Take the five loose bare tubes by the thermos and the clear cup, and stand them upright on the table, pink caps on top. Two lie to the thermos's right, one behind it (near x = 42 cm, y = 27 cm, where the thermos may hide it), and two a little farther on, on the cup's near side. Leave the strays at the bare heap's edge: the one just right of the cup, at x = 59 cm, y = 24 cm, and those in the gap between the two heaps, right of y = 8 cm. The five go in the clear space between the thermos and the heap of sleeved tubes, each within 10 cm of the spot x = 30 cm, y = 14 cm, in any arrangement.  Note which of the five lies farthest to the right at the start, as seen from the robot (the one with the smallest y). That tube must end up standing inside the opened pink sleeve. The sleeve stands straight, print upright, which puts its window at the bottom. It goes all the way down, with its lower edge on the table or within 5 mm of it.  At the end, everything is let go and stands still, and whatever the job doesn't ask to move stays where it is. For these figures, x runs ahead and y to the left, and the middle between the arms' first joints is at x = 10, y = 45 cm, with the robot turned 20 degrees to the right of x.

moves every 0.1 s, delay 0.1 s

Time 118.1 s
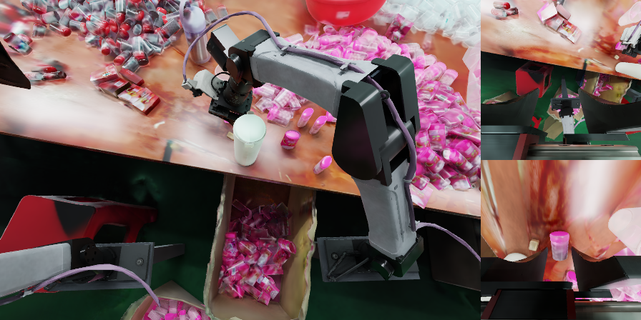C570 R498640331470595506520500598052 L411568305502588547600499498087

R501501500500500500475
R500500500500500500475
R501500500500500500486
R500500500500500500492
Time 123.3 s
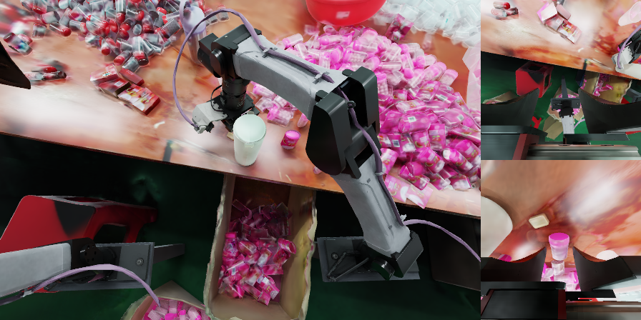C570 R502641331496600495437501578059 L411568305502588547600499498087

R499496504520504480500
R500502503518503481500
R503508501512503484500
R504512501508503486500
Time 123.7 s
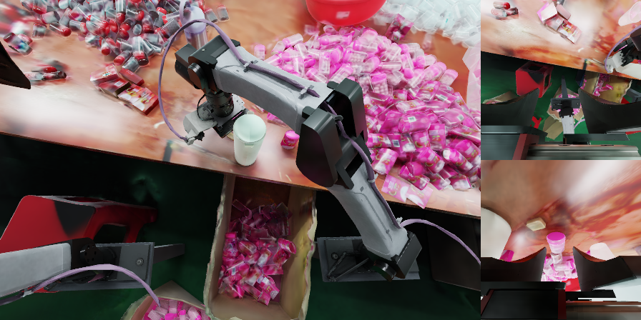C570 R500638331511599513437497578059 L411568305502588547600499498087

R502512501507502488500
R501511502505501491500
R501512500503501493500
R501510500502501495500
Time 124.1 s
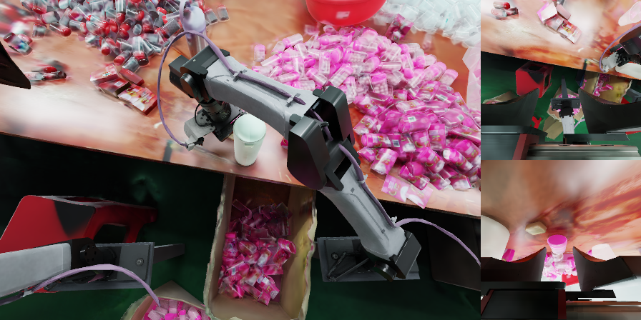C570 R501639331519597517438499578059 L411568305502588547600499498087

R501509500502501496500
R501509500502501496500
R501509500501501496500
R501509499501501496500
R500509500501501496500
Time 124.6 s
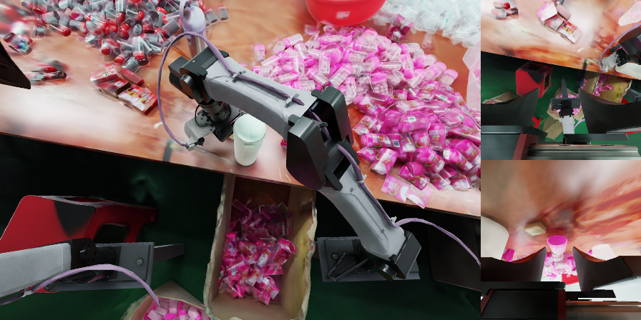C570 R501640332520596517438499578059 L411568305502588547600499498087

R500508499501501497500
R500505499
hold
hold
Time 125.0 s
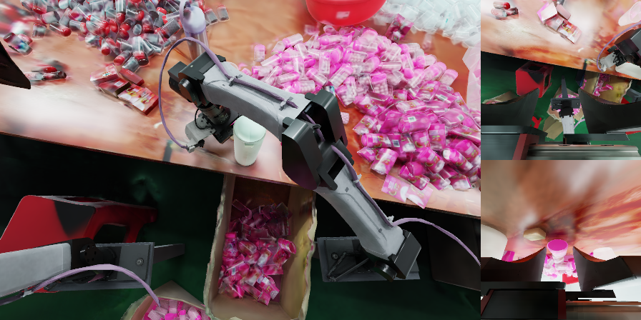C570 R501642331523596518439500579059 L411568305502588547600499498087

hold
hold
R500501499500499500468
R500501499500499499468
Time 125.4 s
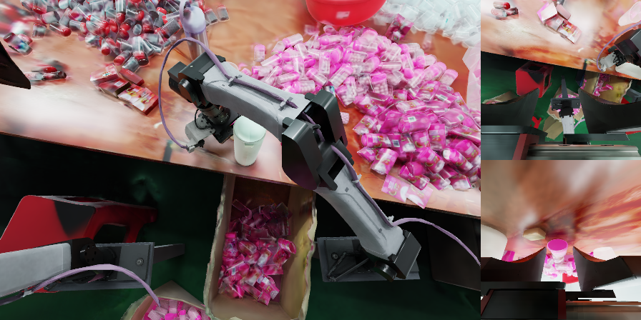C570 R502642332524595518439500579052 L411568305502588547600499498087

R501500499499500499482
R501500499499500500491
R499500501500500500491
R499500501500500500491
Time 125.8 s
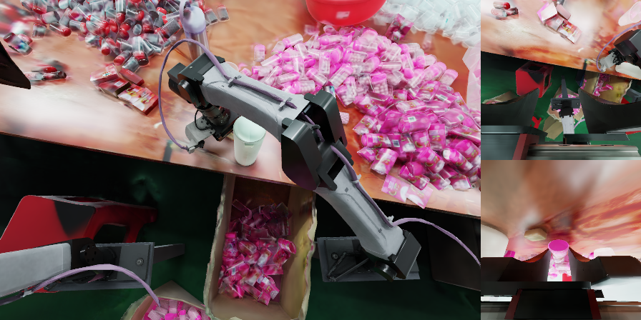C570 R502642331524595518438501579037 L411568305502588547600499498087

R498497501498499503490
R496494501497498505490
R497481500493499510490
R498468500489499516490
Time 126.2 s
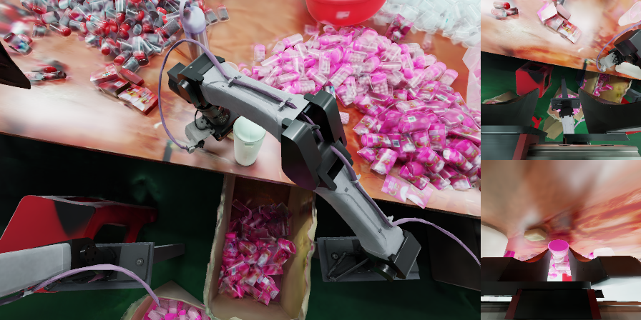C570 R501642331524596517438501579037 L411568305502588547600499498087

R502460503488503521490
R506453507489507525490
R509451506490512525490
R511454503489514524490
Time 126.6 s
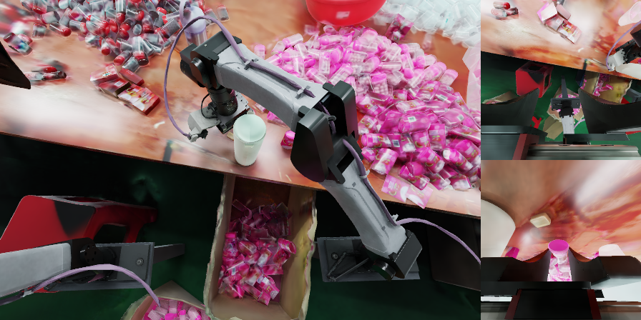C570 R505637331511599503443504582037 L411568305502588547600499498087

R510459503490515525490
R509461505492516526490
R514460503493516526490
R518461502493516525490
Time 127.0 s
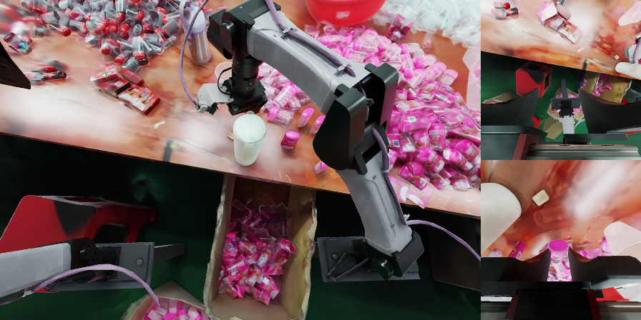C570 R510629334492599493456503590037 L411568305502588547600499498087

R523462500493516525490
R525464499493517525490
R527465496494517525490
R527464495495517525490
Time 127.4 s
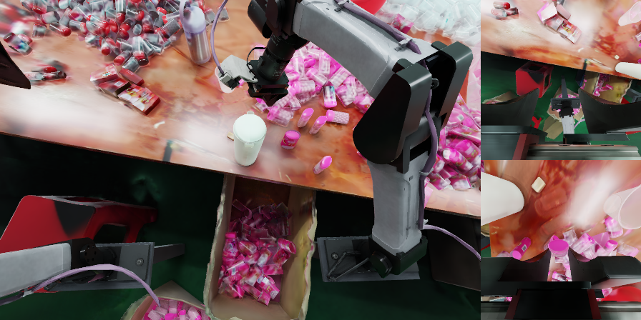C570 R520623336470595491473501596037 L411568305502588547600499498087

R527465491496517526490
R526466489497517526490
R527467484498517526490
R527468482499516525490
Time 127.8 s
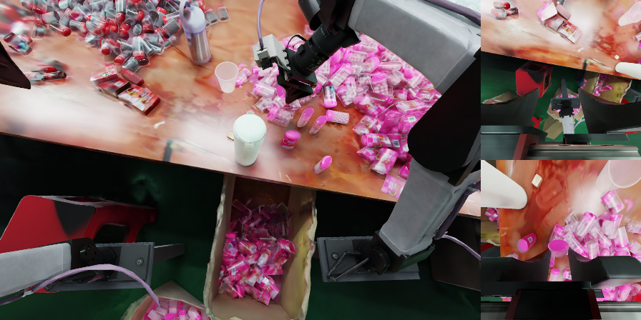C570 R532618335450587496492500600037 L411568305502588547600499498087

R527470478500516525490
R527471476501516525490
R527474472501516525490
R527475470501516525490
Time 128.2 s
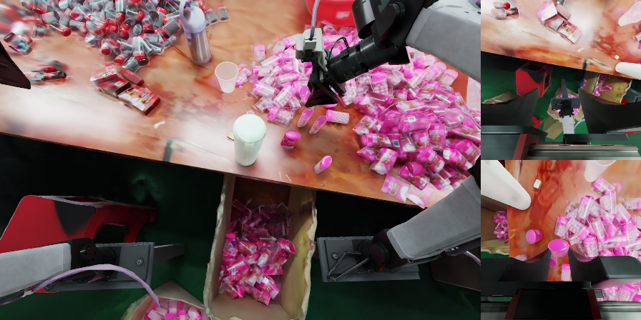C570 R544613330434575509512499599037 L411568305502588547600499498087

R515478477501511520490
R513482477502511519490
R514487475503513520490
R520493470502517521490
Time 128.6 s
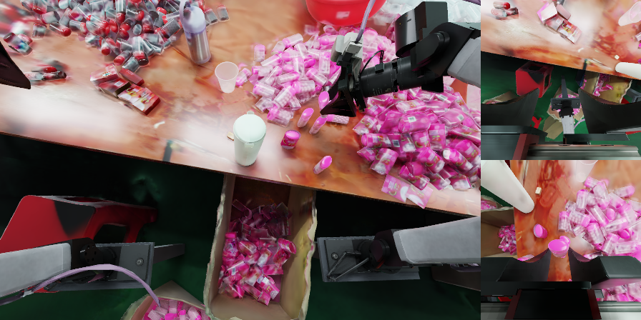C570 R552611323426563522528500596037 L411568305502588547600499498087

R518496471502518522490
R513504473500517522490
R510510473499517523490
R507513477501515520490
